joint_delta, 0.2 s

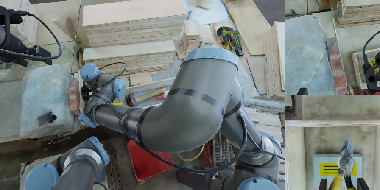R joints -24 -136 -84 -52 90 -40, 402 252 124, 0 0 -100, 96 29 0, 38. L joints -54 -64 -115 -78 84 30, 387 418 500, 26 2 -96, 10 -99 0, 87. Camera 72 4 938, 42 5 -90, 6 -100 -3

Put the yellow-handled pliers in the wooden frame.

R501498499502499484462 L500500500500500500501
